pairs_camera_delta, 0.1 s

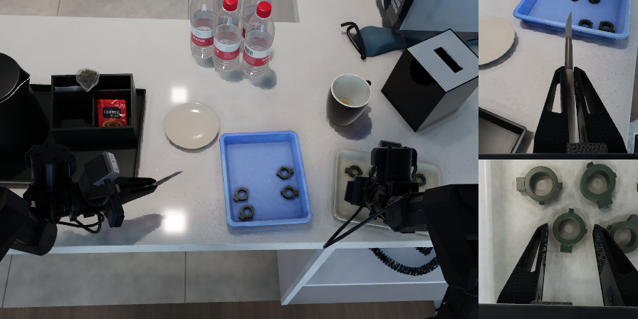R 266 62 980, 1 -10 99, 99 17 0, 37. L -164 48 864, 86 -14 50, 38 83 -41, 8. Camera 885, 8 -47 -88

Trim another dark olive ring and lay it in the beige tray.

R: position x=-5 y=-16 z=-29 rotation rx=+1.0 ry=-3.8 rz=-7.2 grip=+5 | L: position x=+0 y=+0 z=+0 rotation rx=-0.1 ry=+0.0 rz=+0.1 grip=-8
